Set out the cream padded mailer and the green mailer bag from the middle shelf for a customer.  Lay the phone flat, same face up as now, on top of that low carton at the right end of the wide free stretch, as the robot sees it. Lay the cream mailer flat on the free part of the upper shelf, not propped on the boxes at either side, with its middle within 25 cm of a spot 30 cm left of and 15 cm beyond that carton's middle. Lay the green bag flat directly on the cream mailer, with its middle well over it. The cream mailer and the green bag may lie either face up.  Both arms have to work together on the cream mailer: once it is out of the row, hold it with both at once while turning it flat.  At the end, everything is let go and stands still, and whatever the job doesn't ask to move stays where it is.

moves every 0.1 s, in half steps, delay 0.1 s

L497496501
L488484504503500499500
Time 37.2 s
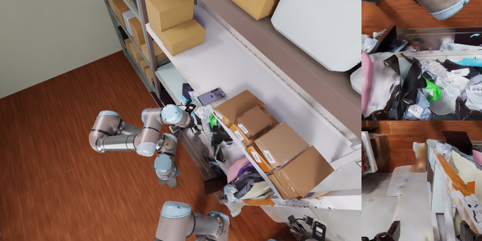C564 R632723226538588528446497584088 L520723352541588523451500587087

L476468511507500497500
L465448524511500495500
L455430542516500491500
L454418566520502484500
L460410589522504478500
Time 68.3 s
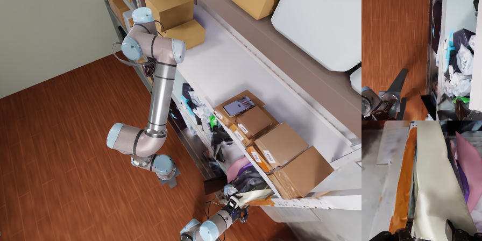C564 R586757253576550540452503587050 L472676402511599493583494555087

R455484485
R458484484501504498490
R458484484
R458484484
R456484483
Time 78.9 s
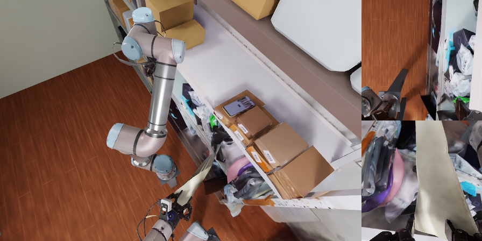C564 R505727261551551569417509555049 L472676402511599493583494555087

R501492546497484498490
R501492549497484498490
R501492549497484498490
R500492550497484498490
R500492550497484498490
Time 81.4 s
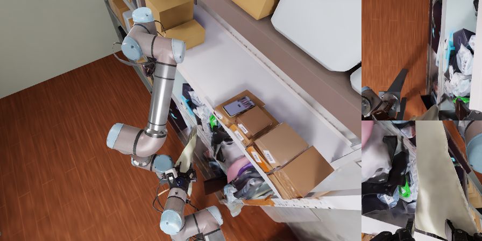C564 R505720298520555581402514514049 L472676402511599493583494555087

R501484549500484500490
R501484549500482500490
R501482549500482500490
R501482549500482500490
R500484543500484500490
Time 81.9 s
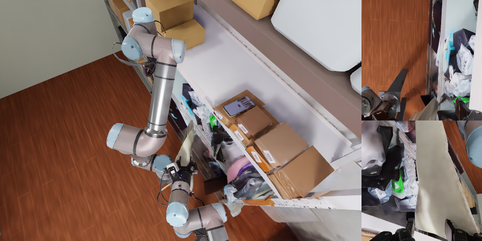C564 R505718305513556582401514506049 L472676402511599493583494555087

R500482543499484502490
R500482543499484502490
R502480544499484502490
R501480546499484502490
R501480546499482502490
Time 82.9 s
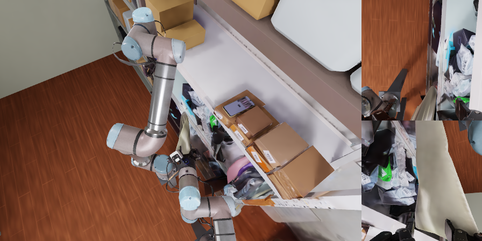C564 R504713318497557582402513488049 L472676402511599493583494555087

R501478542501484503490
R501476542501484503490
R501476542501484503490
R500476543501482503490
R502476544501482503490
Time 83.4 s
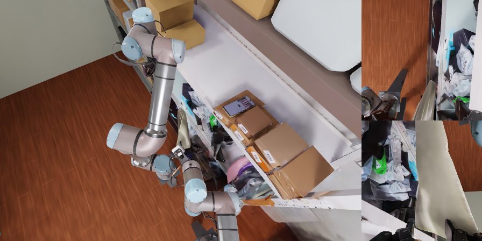C564 R504710324490556582403511480049 L472676402511599493583494555087

R501478539501484503490
R502462566501474506490
R502444595502462508490
R503426622502450511490
R503414641504442512490
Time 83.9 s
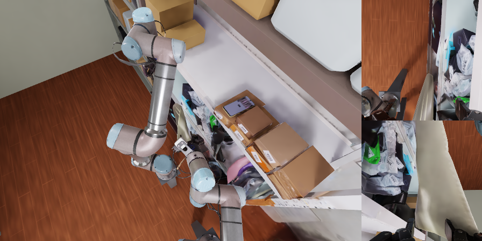C564 R504705333478556580406509468049 L472676402511599493583494555087

R502430612505454511490
R504450577504468508490
R505472544501482506490
R503486521501490503490
R502494511
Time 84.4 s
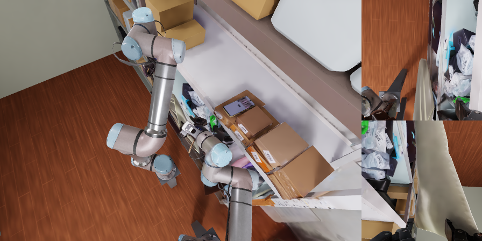C564 R504696348459553574414506449049 L472676402511599493583494555087

R501498506
hold
hold
hold
hold
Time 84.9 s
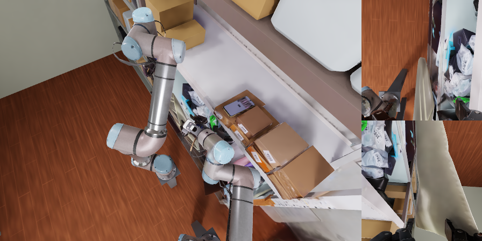C564 R504695349457553573415505447049 L472676402511599493583494555087

hold
L503510495
L506520492502500501500
L509530487503500502500
L511536483506500502500
L510540481507500504500
L510542481507500504500
L509540482505500503500
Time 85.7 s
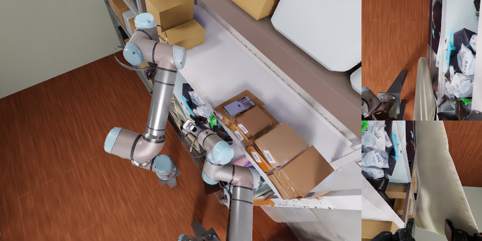C564 R504695349458553574415505447049 L473680400510599495583494555087

L511540483505500503500
L511542483505500503500
L512542482505500503500
L512544482507500504500
L512544482507500504500
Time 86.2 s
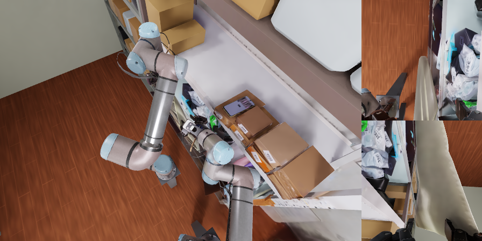C564 R504695349458553574415505447049 L474686397509600498583494555087

L512546482508498503500
L510540485506498502500
L509542487
L507542490
L507546493503500502500
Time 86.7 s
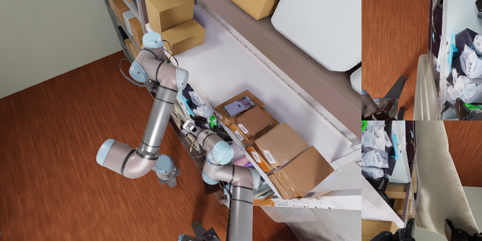C564 R504695349458553573415505447049 L476693394507600501583494555087

L507548493
L506548494
L506546494
L505542496
L505538496
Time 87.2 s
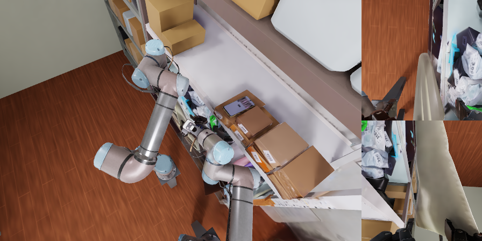C564 R504695349458553573415505447048 L477700393506600502583494555087

L504536498
L503532499
L503530499
L502528501
L502524501
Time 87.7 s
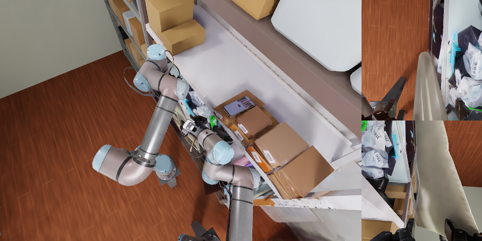C564 R504695349458553573415505447048 L477705393506600502583494555087

L502522501
L502520501
L502518501
L502516501
L502514501
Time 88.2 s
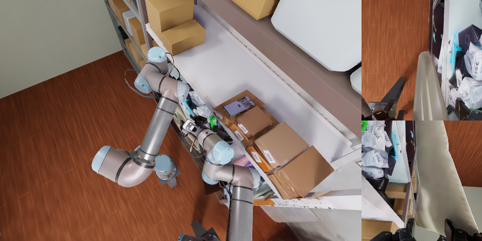C564 R504695349458553573415505447048 L478708393506600502583494555087

L500514500
L500512500
L500512500
L500510500
L502510501
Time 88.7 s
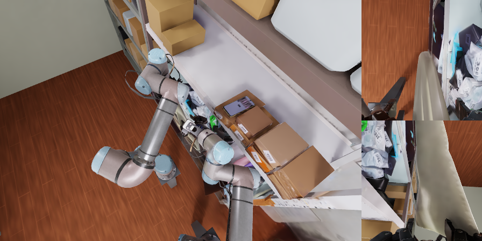C564 R504695349458553573415505447048 L478710393506600502583494555087

L502508501
L502508501
L502508501
L500508500
L500510500
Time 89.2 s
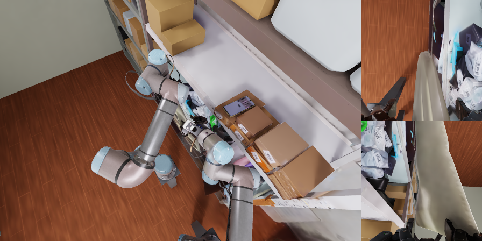C564 R504695349458553574415505447048 L478711393506600502583494555087

L500510500
L500510500
L500508500
L500504500
hold
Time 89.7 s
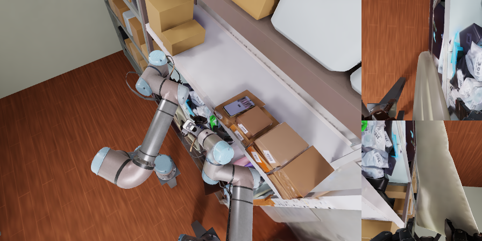C564 R504695349458553574415505447048 L478712393506600502583494555087

hold
hold
L502500501502500501460
L502500501502500501460
L500500500500500500460
hold
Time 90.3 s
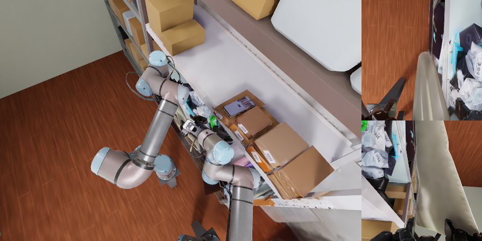C564 R504695349458553574415505447048 L478712393506600503583494555081

L500500500500500500460
L500500500500500500460
L500500500500500500460
L500500500500500500460
L500500500500500500460
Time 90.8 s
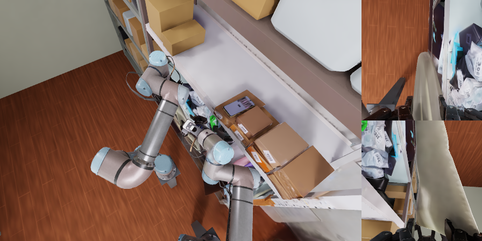C564 R504695349458553574415505447048 L478712393506600503583494555041

L500500500500500500460
L500500500500500500460
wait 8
R486472496509492497490 L474464495508492498490
R471444493516486494490 L448426487516484494490
R456418490524478492490 L426390482524478492490
R447400489531472489490 L410368476531472489490
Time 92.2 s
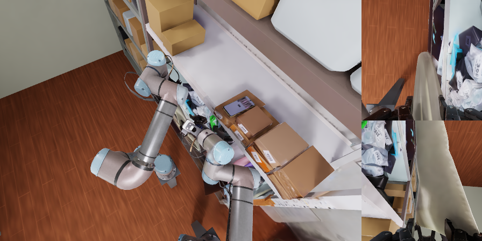C564 R503693349456551574416507445048 L476709393507600505582491557041

R443392488534470489490 L403356472534470489490
R443388488535468487490 L398352469534468489490
R456412490527476492490 L421384474527474492490
R455412492528474490490 L421384471527474492490
R457410493530474491490 L419382470530472491490
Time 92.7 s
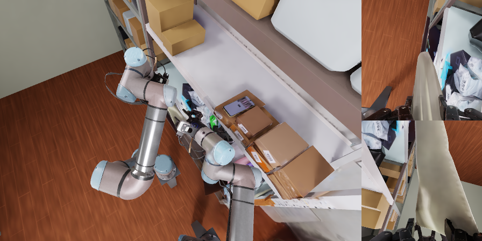C564 R495678347448542574426521436048 L462689389510597522572477566041

R453400495534470489490 L412370466534470489490
R448392495537468488490 L407360462537466488490
R447386496538464487490 L404354460539464488490
R448384499540464486490 L403352457539464488490
R447380501540462486490 L403348455542462487490
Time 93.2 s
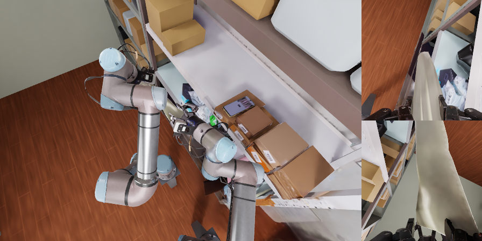C564 R488664347439533572438536430048 L450670384511591540559462571041

R460408502531470489490 L425384465533470491490
R461406505534470489490 L426382463533470491490
R468414508536474486490 L439394472536474486490
R473412511541476482490 L448396477541476482490
R488434511539486478490 L473424494538486479490
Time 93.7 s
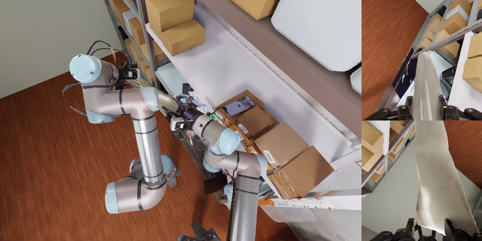C564 R482648347429524566453553430048 L438652378508581558544445571041

R499456512536496478490 L496450507536496478490
R509478511532504478490 L514474519532504481490
R515492510527508482490 L522490524527508482490
R517500511524510482490 L529500529525510483490
R519506510523510484490 L533504529523510484490
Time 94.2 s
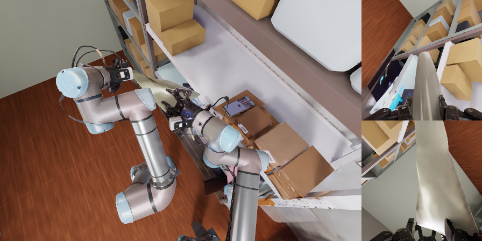C564 R482642349430520568461570440048 L437644379515569571536429561041

R519508510521512483490 L535508530522512486490
R521510512521512483490 L537508532522512486490
R518508509516510487490 L530508527518510488490
R517510511518510488490 L530508527518510488490
R517510511518510488490 L530510527516510487490
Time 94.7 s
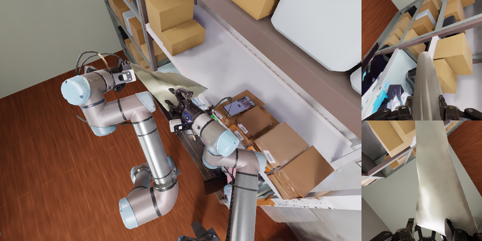C564 R485643351436518574464579450048 L442645384524559577533420550041

R518512512518510488490 L531510530519510486490
R518514512519510486490 L534512532519512486490
R517512514516510487490 L532510528516510487490
R517514514516510487490 L532510531516510487490
R517514514516510487490 L532510531516510487490
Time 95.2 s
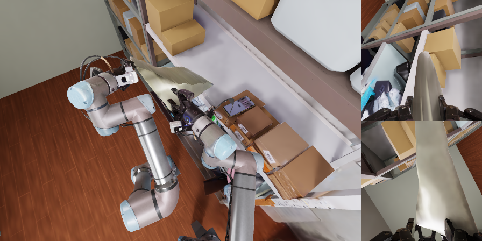C564 R487645353441515579467585459048 L447647388532550581530414541041

R518516517519510486490 L534512532518510488490
R519516518519510486490 L536512533519510486490
R519518518519510486490 L536512533519510486490
R516516515515508488490 L529510529515510488490
R515516517515508488490 L529510529514510490490
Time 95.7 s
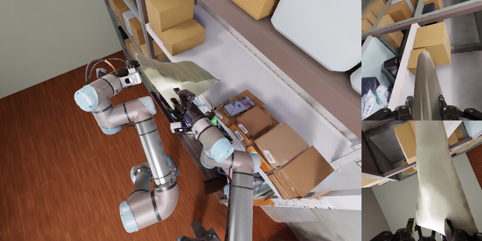C564 R490647355446512583471590469048 L452648393540540583526409532041

R517516518514508490490 L529510529514510490490
R517518521515510488490 L531512533515510488490
R519520522515510488490 L533512534515510488490
R519520522516510487490 L534512535516510487490
R516518520514508490490 L531510530512508489490
